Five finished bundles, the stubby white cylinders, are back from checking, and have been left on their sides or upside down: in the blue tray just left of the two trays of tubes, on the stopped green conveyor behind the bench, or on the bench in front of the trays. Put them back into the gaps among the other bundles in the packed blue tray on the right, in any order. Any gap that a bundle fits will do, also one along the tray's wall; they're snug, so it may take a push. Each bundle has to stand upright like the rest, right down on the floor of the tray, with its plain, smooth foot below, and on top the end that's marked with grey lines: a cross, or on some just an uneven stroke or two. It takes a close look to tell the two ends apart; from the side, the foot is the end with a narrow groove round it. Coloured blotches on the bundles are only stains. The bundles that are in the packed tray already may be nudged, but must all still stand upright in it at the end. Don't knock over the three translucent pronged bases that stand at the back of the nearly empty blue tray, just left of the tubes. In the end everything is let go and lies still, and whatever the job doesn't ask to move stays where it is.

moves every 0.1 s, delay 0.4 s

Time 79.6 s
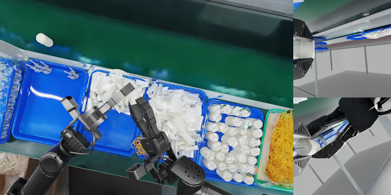C588 R492668255458492591554418518038e583629161 L490667266576503565508400495039e391681155

L500500500500500500512
L500502500500500500505
L500502500
L500503500
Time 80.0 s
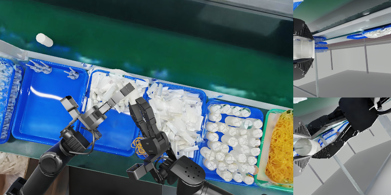C588 R492668255458492591554418518038e583629161 L490666266577502564508400494044e390681156

L500503500
L500503500
R505500490499500499490 L490502492499500501513
R510501480497499498490 L481502484499500501513
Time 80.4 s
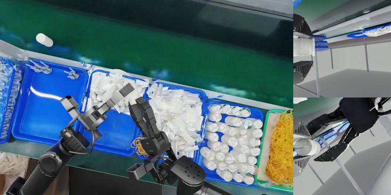C588 R492668255458493591554418518038e583628161 L491665266577501564507400493052e390681155

R514503478491499495490 L480499488498499506510
R516502482486499492490 L485497495496498511500e479496504
R521498485484499491490 L481492502497499512500e477493513
R526496488485499491490 L479494505497500514500
R530495491487499492490 L471497512497498515500
